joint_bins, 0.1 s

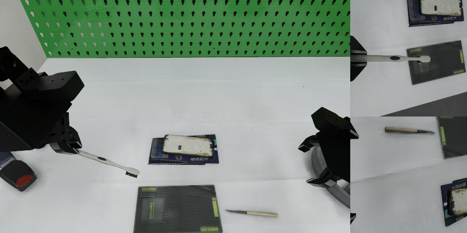R joints -35 -65 57 -93 -17 21 57, 431 -320 86, 9 45 -89, 98 -21 0, 96. L joints -42 65 -50 -113 5 31 -80, 412 240 207, -6 -33 -94, -98 18 0, 10. Camera 131 26 580, 70 -2 -71, -2 -100 1

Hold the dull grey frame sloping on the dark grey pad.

130 124 127 129 126 124 128 227 128 128 128 128 128 128 128 7
